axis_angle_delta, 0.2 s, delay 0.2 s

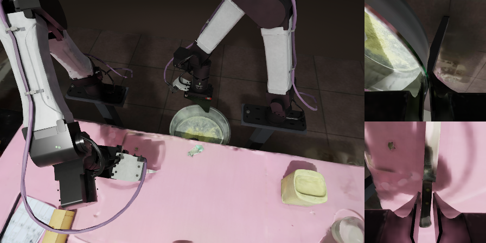R 253 -165 52, -24 22 -94, 97 2 -25, 17. L -48 84 -59, 30 0 -95, -95 4 -30, 6. Camera 409 71 637, -48 -8 -87, -17 99 0

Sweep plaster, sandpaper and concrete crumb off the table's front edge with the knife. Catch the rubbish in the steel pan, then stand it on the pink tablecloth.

right position: -1.1 6.2 0.2; rotation: -0.15 0.94 -0.29 15.6; gripper: 0.0
left position: 0.0 0.0 0.0; gripper: 0.0
